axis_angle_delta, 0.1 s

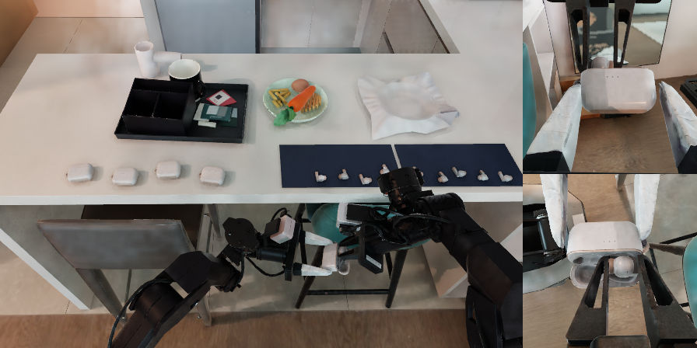R 348 -161 65, 9 59 -80, 98 -18 -2, 23. L 341 -129 52, -16 -98 9, -99 17 2, 59. Camera 1 2 749, 62 1 -79, 4 -100 1

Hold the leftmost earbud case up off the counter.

right position: 0.0 0.0 0.0; rotation: -0.99 -0.04 -0.15 0.2; gripper: 3.6
left gripper: 1.9
